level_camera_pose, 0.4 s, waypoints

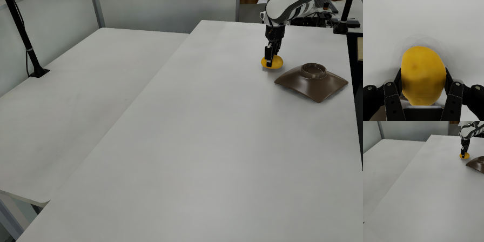R 347 623 1147, 2 100 -2, 54 1 84, 61. Camera 655, -5 63 78, 100 7 0
R587656537502600498554501584061

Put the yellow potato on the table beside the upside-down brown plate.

R585657539500600500555500584020
